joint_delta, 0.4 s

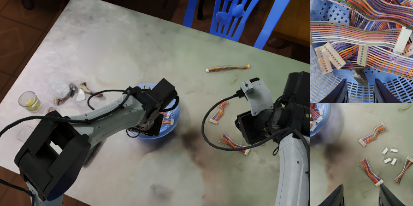R joints -17 71 69 -69 -18 -39, 263 -256 212, 39 21 -89, 43 -90 -2, 38. L joints -40 113 75 -48 -8 -28, 301 6 33, 16 5 -99, -20 -98 -8, 29. Camera 0 -42 872, 42 2 -91, 4 -100 0

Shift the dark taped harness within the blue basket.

R500500500500500500499 L505517497519502505499
